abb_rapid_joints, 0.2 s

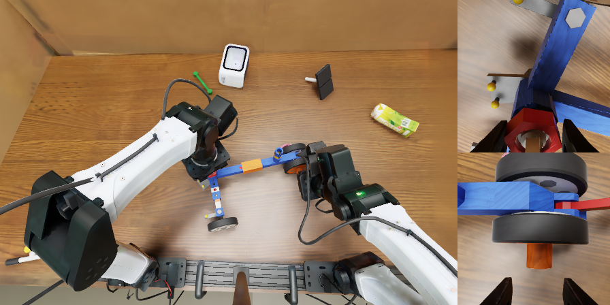R joints 18 65 28 -25 -2 5, 248 -169 80, 47 17 -87, 26 -96 -5, 37. L joints -32 98 71 -65 0 -67, 253 91 115, -1 0 -100, 56 -83 -1, 36. Camera 42 6 748, 38 5 -92, 2 -100 -5
T_ROB_R: MoveAbsJ [17.7,64.7,27.7,-25.0,-2.0,4.7], vmax, fine, tool0;
T_ROB_R: g_MoveTo 37.3;
T_ROB_L: MoveAbsJ [-31.6,97.7,71.1,-64.5,-0.1,-66.5], vmax, fine, tool0;
T_ROB_L: g_MoveTo 36.1;

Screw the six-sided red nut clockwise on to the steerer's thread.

T_ROB_R: g_MoveTo 38.1;
T_ROB_L: MoveAbsJ [-31.8,97.4,70.9,-64.6,-0.7,-66.4], vmax, fine, tool0;
T_ROB_L: g_MoveTo 33.9;
